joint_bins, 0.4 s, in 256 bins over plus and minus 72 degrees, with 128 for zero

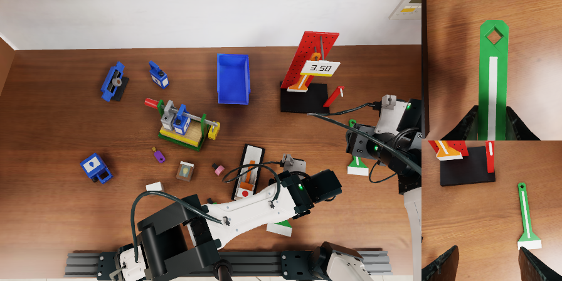R joints -17 65 61 -50 -4 -4, 292 -321 224, 58 -11 -81, -19 -98 0, 53. L joints -69 119 88 -44 -10 -54, 188 -167 64, 26 -19 -95, -26 -96 12, 22. Camera 56 36 790, 37 1 -93, -1 -100 -1

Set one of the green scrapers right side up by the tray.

129 131 130 127 128 128 143 128 131 124 135 127 126 20
